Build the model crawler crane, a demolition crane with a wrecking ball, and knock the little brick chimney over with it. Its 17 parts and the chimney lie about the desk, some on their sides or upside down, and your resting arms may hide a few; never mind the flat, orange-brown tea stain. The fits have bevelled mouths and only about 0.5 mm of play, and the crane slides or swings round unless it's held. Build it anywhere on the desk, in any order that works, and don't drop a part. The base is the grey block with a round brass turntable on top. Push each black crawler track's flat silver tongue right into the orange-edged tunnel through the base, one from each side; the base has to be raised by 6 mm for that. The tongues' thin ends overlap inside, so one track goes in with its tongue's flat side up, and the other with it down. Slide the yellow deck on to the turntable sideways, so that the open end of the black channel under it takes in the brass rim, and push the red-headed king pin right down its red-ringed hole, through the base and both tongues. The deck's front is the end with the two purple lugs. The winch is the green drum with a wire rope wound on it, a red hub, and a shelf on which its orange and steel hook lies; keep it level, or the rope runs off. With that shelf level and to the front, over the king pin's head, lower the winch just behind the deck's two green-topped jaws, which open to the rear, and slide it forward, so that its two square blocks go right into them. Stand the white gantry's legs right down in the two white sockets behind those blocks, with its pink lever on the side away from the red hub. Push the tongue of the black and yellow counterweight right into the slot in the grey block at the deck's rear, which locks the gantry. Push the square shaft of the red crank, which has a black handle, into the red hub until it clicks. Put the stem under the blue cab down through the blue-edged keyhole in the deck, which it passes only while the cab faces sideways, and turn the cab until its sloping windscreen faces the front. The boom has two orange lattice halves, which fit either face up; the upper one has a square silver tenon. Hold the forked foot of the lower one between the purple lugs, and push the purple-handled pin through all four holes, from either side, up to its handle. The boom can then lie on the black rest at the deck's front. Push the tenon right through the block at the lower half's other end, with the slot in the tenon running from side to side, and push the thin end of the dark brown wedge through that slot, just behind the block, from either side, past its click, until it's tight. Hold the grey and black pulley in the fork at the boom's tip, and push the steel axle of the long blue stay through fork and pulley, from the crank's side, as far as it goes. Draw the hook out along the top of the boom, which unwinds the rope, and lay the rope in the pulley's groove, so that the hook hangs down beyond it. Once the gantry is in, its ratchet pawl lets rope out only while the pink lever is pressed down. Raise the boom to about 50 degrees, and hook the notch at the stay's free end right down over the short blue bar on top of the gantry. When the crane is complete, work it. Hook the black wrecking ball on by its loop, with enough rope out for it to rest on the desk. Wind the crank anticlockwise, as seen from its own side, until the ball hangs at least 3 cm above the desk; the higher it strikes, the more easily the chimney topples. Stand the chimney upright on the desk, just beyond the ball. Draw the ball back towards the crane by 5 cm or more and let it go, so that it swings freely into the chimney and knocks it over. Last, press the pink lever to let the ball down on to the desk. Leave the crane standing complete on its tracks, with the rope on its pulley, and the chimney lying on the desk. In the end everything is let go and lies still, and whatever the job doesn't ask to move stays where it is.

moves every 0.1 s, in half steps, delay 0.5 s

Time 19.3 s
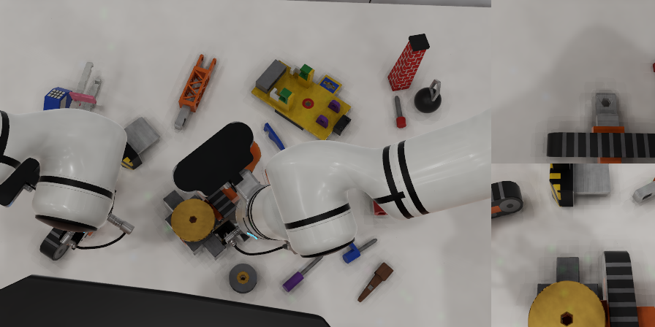C568 R494682304477594525574500567024e555572288 L444675300472594517551500586030e433555287

L496500500
hold
hold
hold
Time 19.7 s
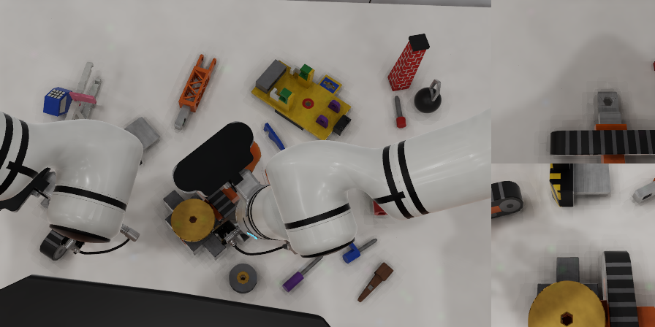C568 R494682304477594525574500567024e555572288 L443675300471594517552500585030e435555287

L496516502
L494528503
L496530500
L500526498500500496500
L500522500
L498516500
L500512500
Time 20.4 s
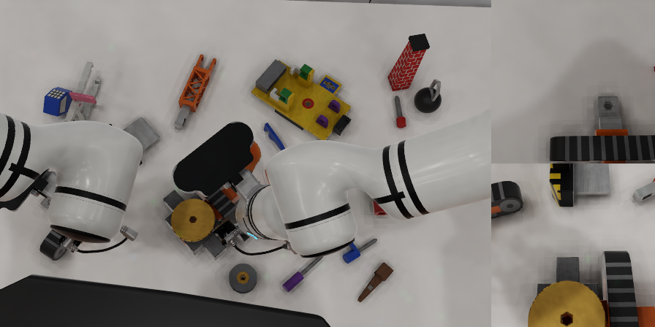C568 R494682304477594525574500567024e555572288 L442677301470594518552500585030e435557287

L500514500
L500514500
L498514500
L500510500
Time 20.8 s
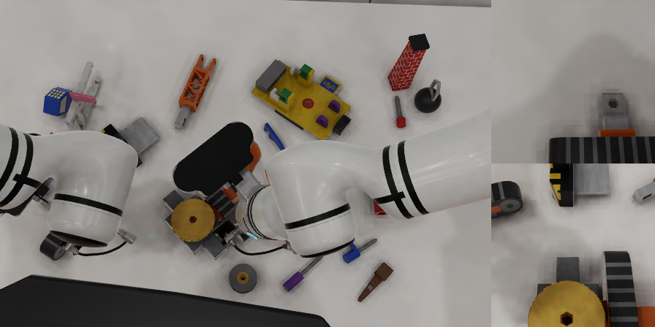C568 R494682304477594525574500567024e555572288 L441682301471594518552500585030e434560287

L502504500500500500480
L502502500500500500480
L502502500500500500488
L502500500500500500490
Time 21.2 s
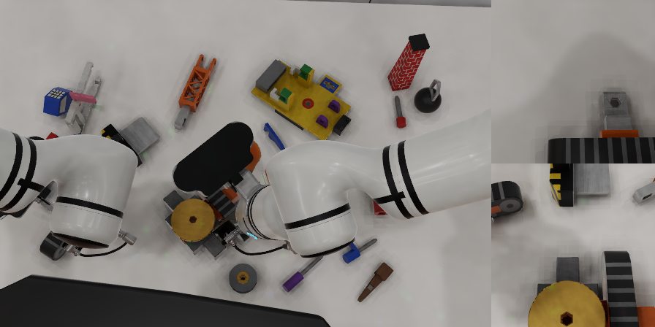C568 R494682304477594525574500567024e555572288 L441684301471594518552500585030e434562286

L502500500500500500490
L502500500500498500490
hold
hold
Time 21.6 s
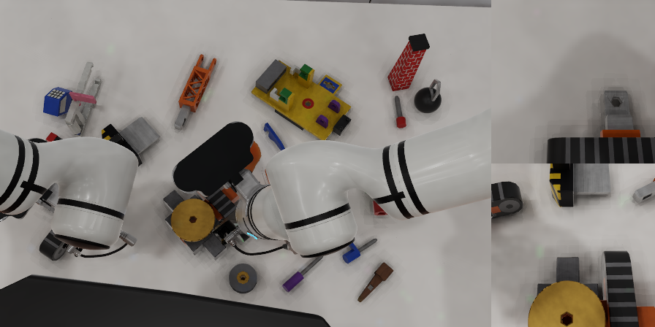C568 R494682304477594525574500567024e555572288 L441685301471594518552500585022e435563286

hold
hold
L502480498500504498490
L502460498500506498490
L507466491510544499490
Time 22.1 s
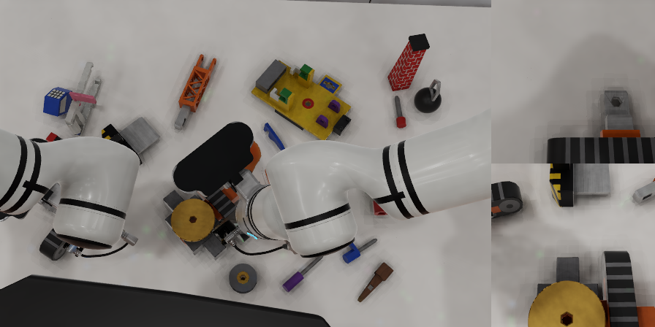C568 R494682304477594525574500567024e555572288 L441685301471594518552500586022e435562286

L514484480518580500490
L531498458513600504490
L537502459511606509490e535534492
L536504453505604509490e537528491
L540502453499602510490
L541502455493602509490
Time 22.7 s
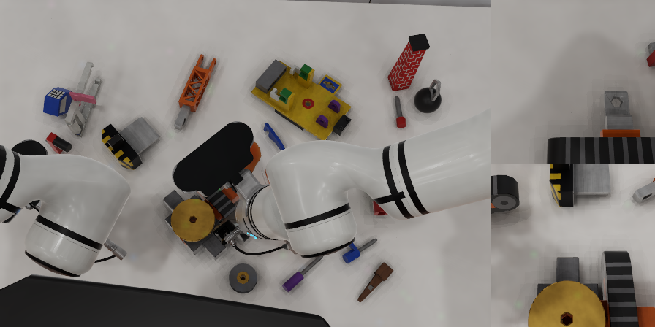C568 R494682304477594525574500567024e555572288 L442680298478593531574496567022e435560287

L537502455487602512490
L523500475492560503490
L500500482492556497490e216534419
L479504474488572500490e292496429
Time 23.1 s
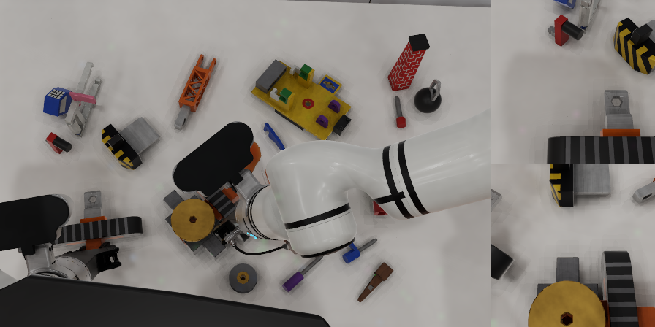C568 R494682304477594525574500568024e555572288 L447680289500590543600502497022e436564286

L478514483492556499490e376492445
L480520499498524498490e441504465
L497514508
L516504514
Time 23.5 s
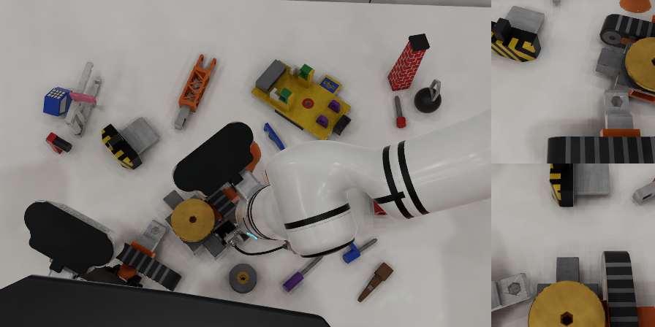C568 R494682304477594525574500568024e555572288 L457681282518593532584502445022e420565283

L516498514e502506500
L505500505e493506493
L494502497
L494500501
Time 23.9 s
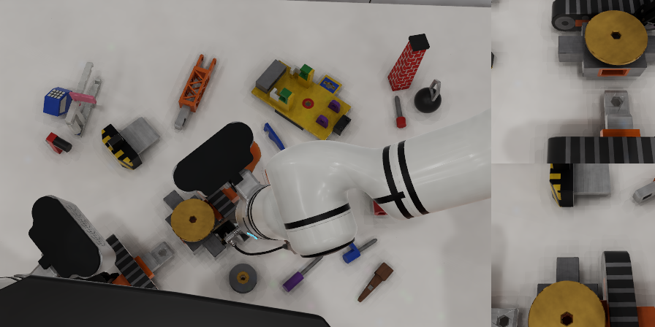C568 R494682304477594525574500568024e555572288 L455684280525594522567500426022e400566276

hold
hold
hold
hold
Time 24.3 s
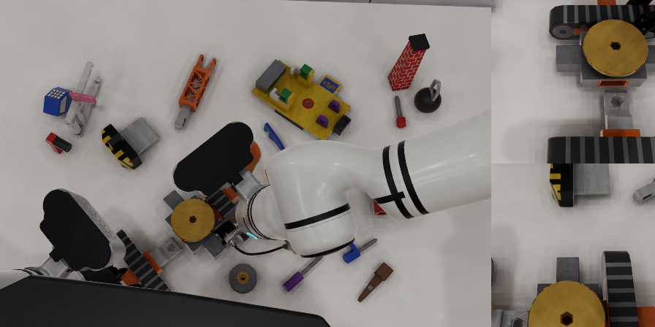C568 R493682304477594525574500568024e555572288 L457684281526594522567499426022e401567276

hold
L504500501500498500490
L509500505
L511498505
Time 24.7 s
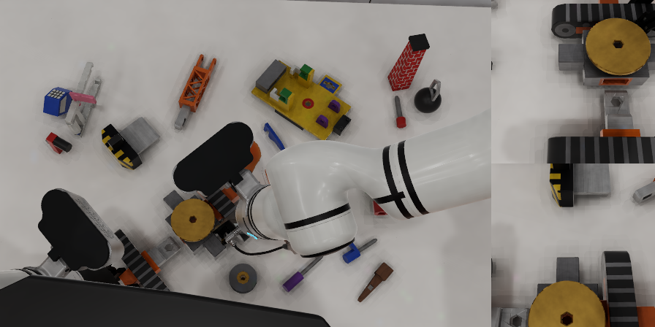C568 R493682304477594525574500568024e555572288 L457684281526594523567500426022e401567276

L509498507e486516486
L509500509502498500490e484520482
L498504502
L504502503
L511500507
L511500509
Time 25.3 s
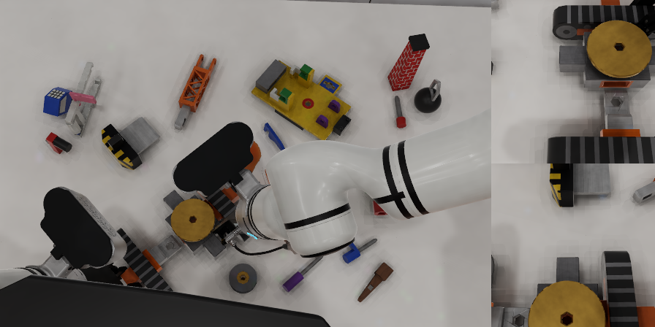C568 R494682304477594525574500567024e555572288 L459683283526594523566500425022e401568276

L513500510e495512493
L514500512e495512491
R498500496 L509502507
L504502503
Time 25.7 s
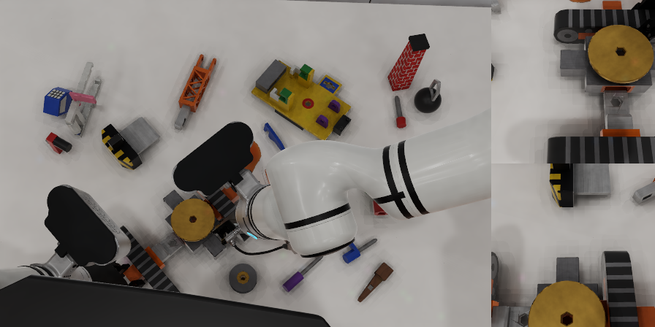C568 R494682304477594525574500568024e555572288 L459684283525594524569500427022e400570274

L507500507
L509500509
L511500511
L507500509e498508496
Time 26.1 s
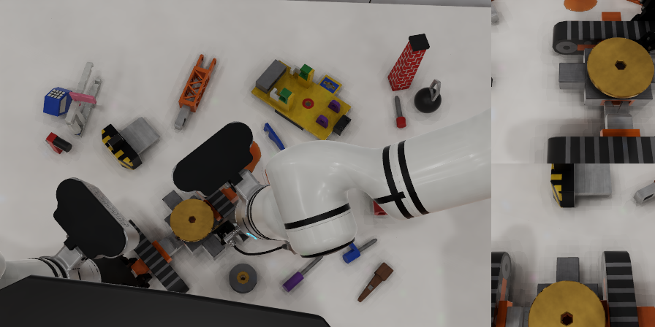C568 R493682304477594525574500568024e555572288 L461684285525594524568500427022e400571274

L507500509e497510494
L507502505
L509502509
L507502509
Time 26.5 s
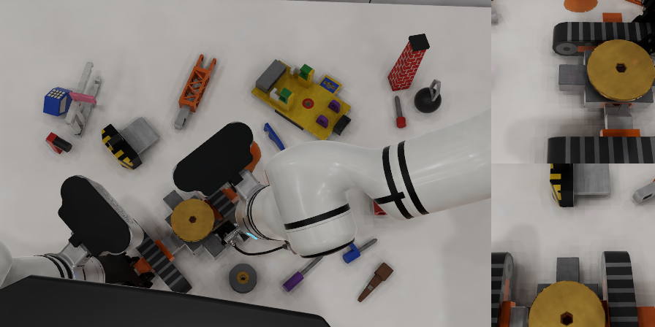C568 R493682304477594525574500568024e555572288 L462684285525594524568500427022e401571274

L507500509
L507500511
R498500500 L510500513
R498500498 L507500509
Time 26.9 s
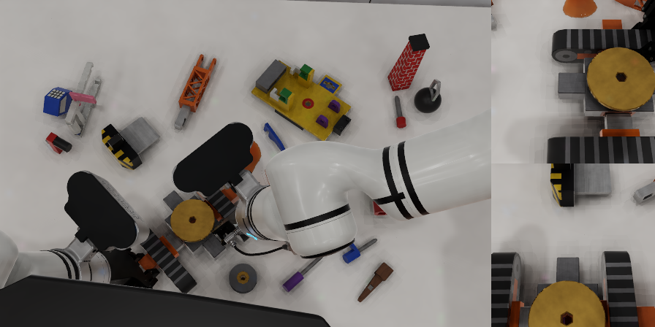C568 R493682304477594525574500568024e555572288 L464684287525594523568500427022e401572274

R496498497 L507500509
R495498495 L509500511
R493498495 L510498513
R489498491 L510498513
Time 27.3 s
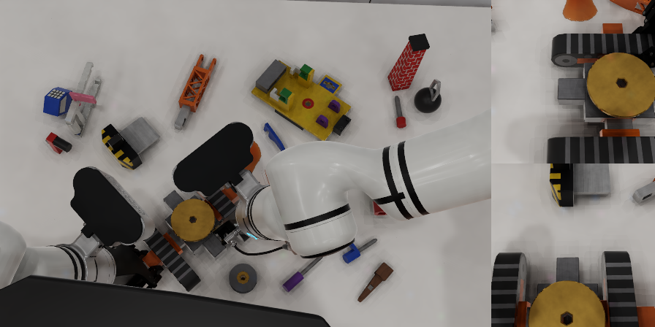C568 R494682304477594525574500567024e555572288 L465684288525594523568500427022e403572275

R485498490 L512498515
R482498486 L512498515
R482498486 L512496513
R482498486 L510496513
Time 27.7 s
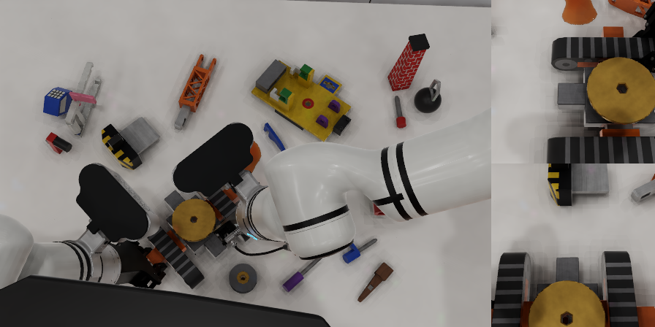C568 R494682304478594526574499567024e555573288 L466684289525594523568500427022e404571276

R482498484 L510496513
R482498484 L509496511
R484498486 L509496509
R484498488 L509496509
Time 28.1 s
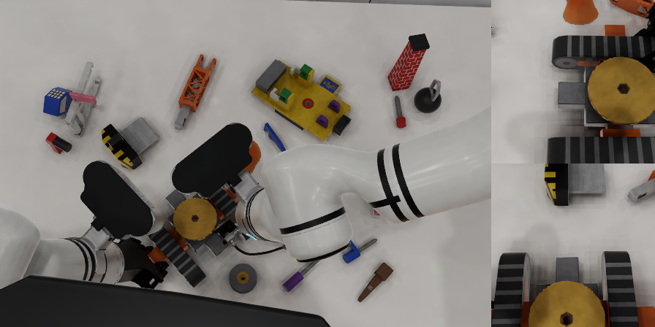C568 R494682305479594527575497567024e554573288 L466684289524594523569500427022e405571277

R484498488 L509496509
R484498488 L507496509
R487500490 L507498507
R491502491498498502490 L505500505
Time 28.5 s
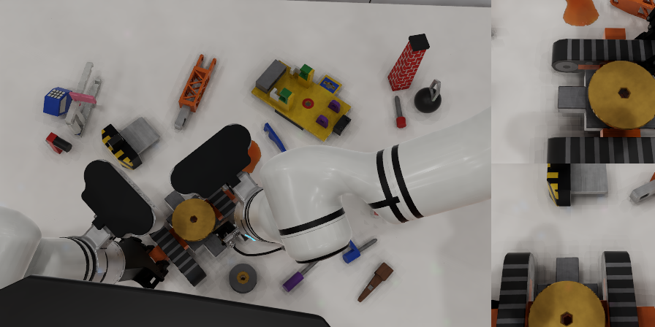C568 R494682304479594526574498567024e554573288 L466684290524594523568500427022e406571277

R493502495 L502502502500500500490
R496502497500500500490 L500504500
R498502498 L502502502500500500514
R500502500 L502502502500500500509
R500502502500500500514 L500488500500500500506
R504502503500500500509 L500472498
R504484501500500498505 L501458490499494492500
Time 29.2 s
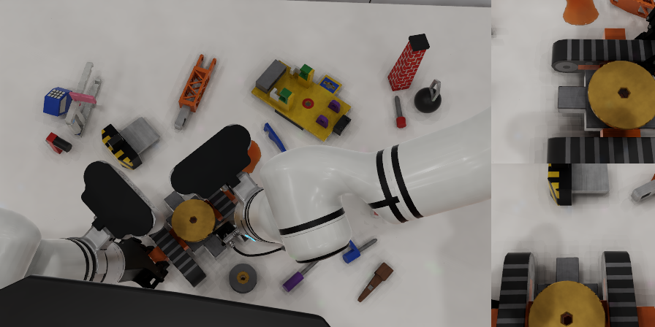C568 R494683304479594526574498567024e554573288 L466685289524594523569500427022e405572277

R502470500 L502450484496488484500
R507458511497516504500 L516468464490476467500
R517454524493534511500 L526488452484464452500
R534470544488562518492 L526502436475462447500
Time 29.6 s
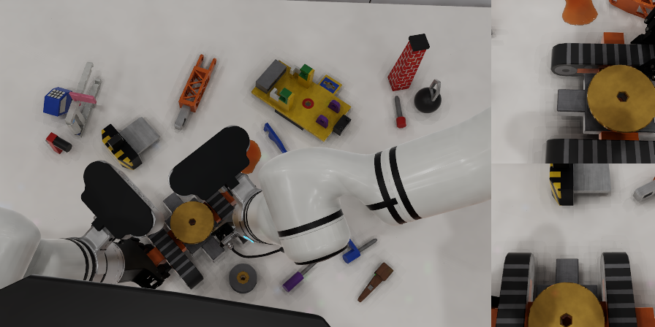C568 R493683304478594526574498567032e554572288 L466682289524594522568500427031e403571276

R541490553481582525492 L529500438471464447500
R547502557477588527495 L529500442467466448500
R543502553477588527500e546510482 L533498441465468446500e478536422
R542502549475588527500e538506483 L518500467478480469500
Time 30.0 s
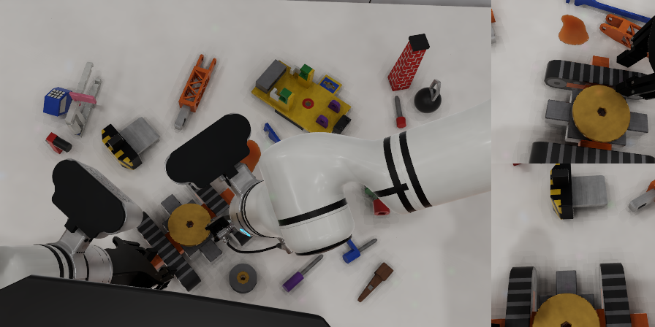C568 R492674305476594525581505558032e558570289 L471675283542588522576478439031e393571267

R537496552475586529500 L507500489491490491500
R541498551473586530500 L504498501
R542502549471586530500
R540504547469586530500
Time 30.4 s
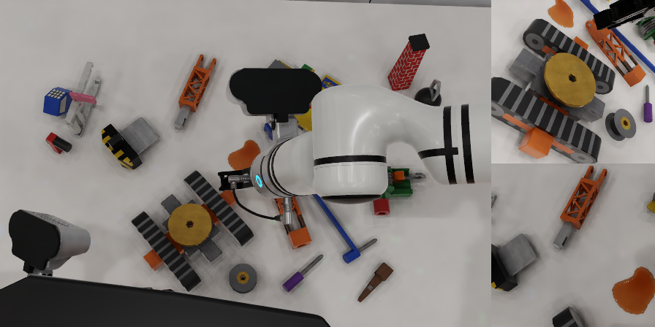C568 R498672316473592527596529498025e568571286 L478674271569570517571439466031e383579249

R538504546469584530500
R534502544468584532500e509500495
R532502542468582532500e504496500
R533496550468582532500
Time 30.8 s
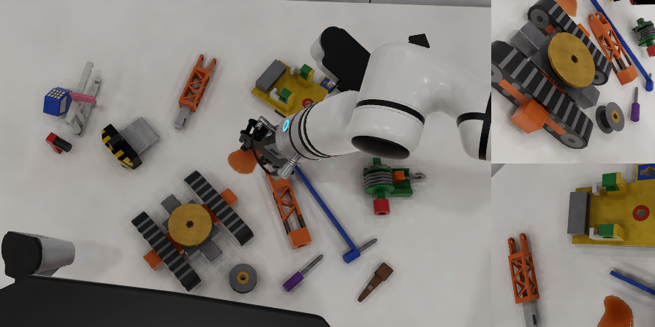C568 R503670328468590529565543438025e574574282 L478674269571569517570435471031e382581245

R533496550466582533500
R532504542462582533500
R529502541462580533500
R516504518478544519500e491492509
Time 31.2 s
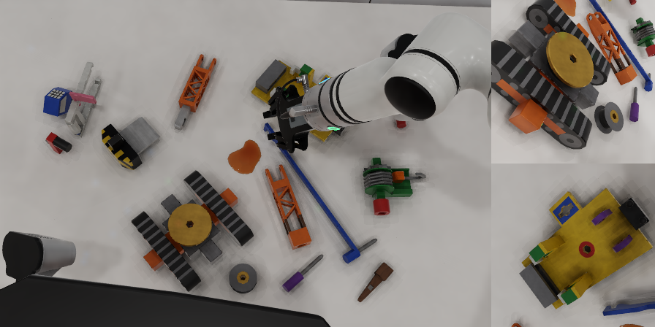C568 R509669338464589529504533406025e576576280 L479674269571568517570435471031e382581245

R504506498494510503500e499488506
hold
R504500501
R506502499
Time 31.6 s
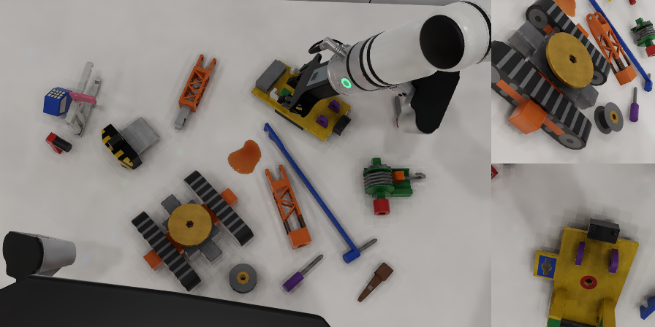C568 R515667350460586531443503418025e575577280 L479674269571568517570435471031e382581245

R506504497
R504504498
R504502498
hold
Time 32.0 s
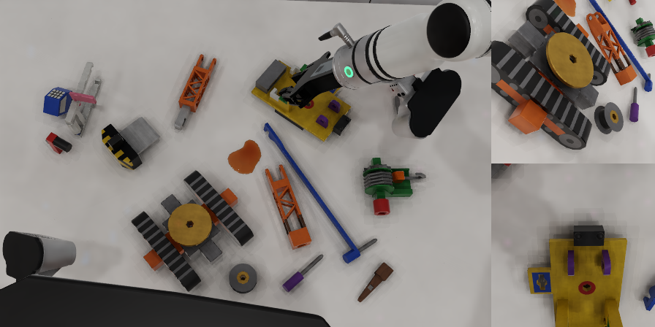C568 R515667350460586531439500421025e574576281 L479674269571568517570435471031e382581245

hold
hold
hold
hold
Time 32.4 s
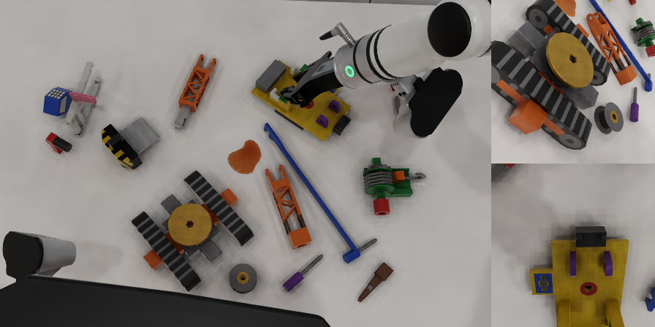C568 R515668350460586531439500421025e573577281 L479674269571568517570435471031e382581245

R496516502
R493528505
R486528504
R484520504
R488518503
R488512503
R490508503
R491506505
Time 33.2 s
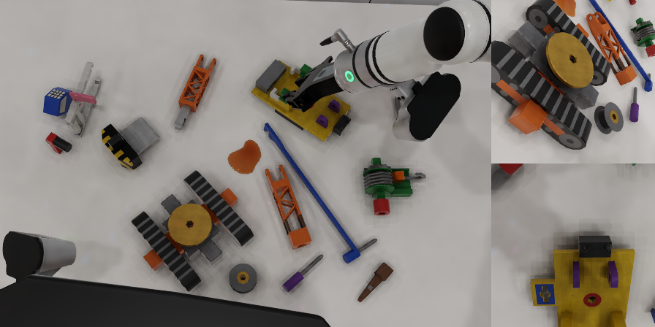C568 R515672350461587530439500421025e571579281 L479674269571568517570435471031e382581245

R491508505
R490510503
R490508503
R492504503498500502481
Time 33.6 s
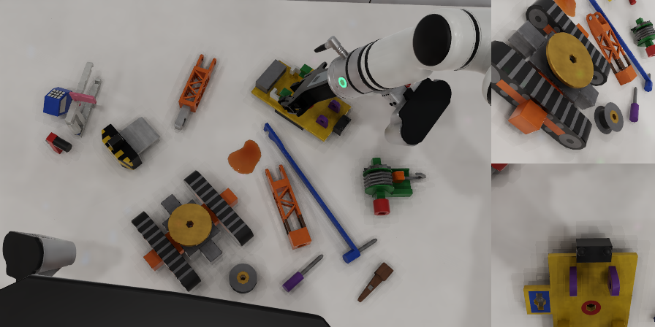C568 R515675351461587530439500421025e568581281 L479674269571568517570435471031e382581245

R492498503500500502481
R494498499500500500489
R496500500500498500494
R500500502500500500494
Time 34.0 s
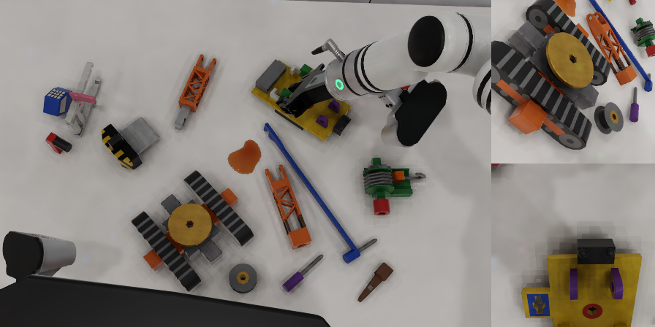C568 R514677351461587530439500421025e566582281 L479674269571568517570435471031e382581245

R498500500500500500494
hold
hold
hold
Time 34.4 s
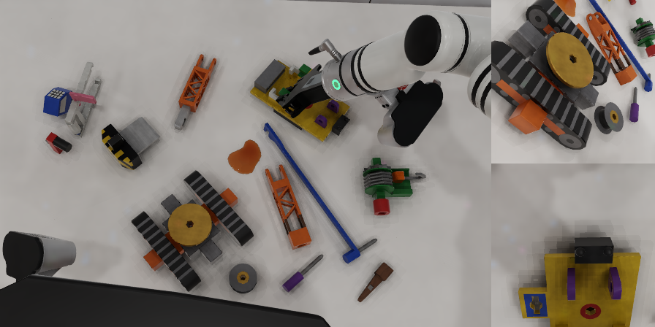C568 R513678351460587530439500420012e565582281 L479674269571568517570435471031e382581245

hold
hold
R498476498
R498454496
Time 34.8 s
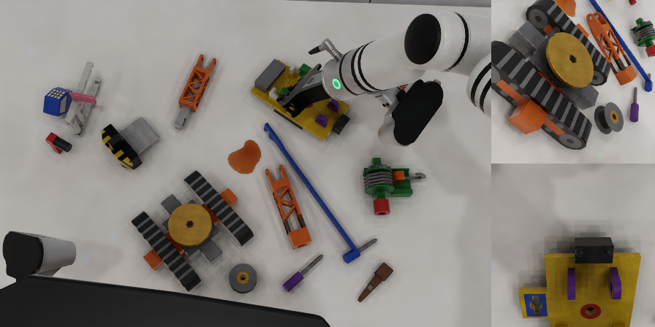C568 R513678351460587530439500420012e565582281 L479674269571568517570435471031e382581245

R485434474501482496490
R471428447501466490490
R452438425499454490490
R445454418499450490490e499448520
R440474405497446490490e485456522
R432474408499444494490
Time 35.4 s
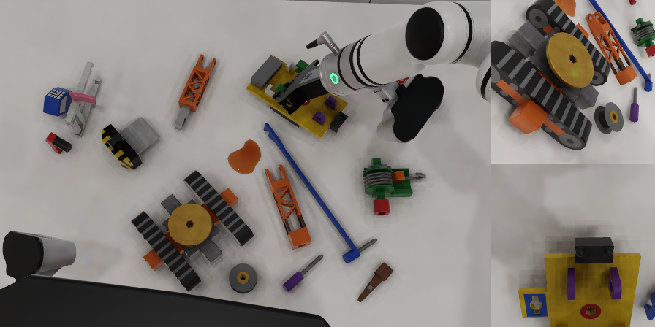C568 R511670348460587527443499418012e569578283 L479674269571568517570435471031e382581245

R432482404498444498490
R431490398496444499490
R429496396496444502490
R427498396497444504490e445494515
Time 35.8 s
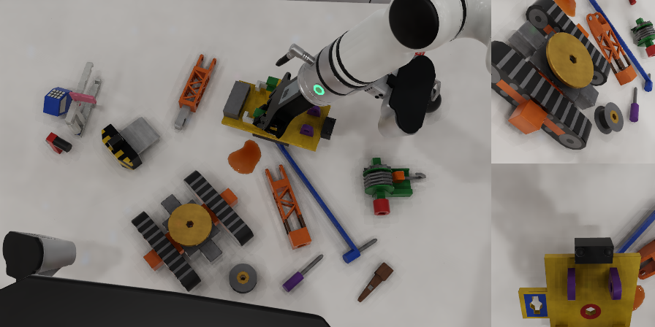C568 R501662332459590513471500404012e571570285 L479674269571568517570435471031e382581245

R430504394495446507490e439500512
R425504401495446509490
R431528400495448509490
R433542400493450511490
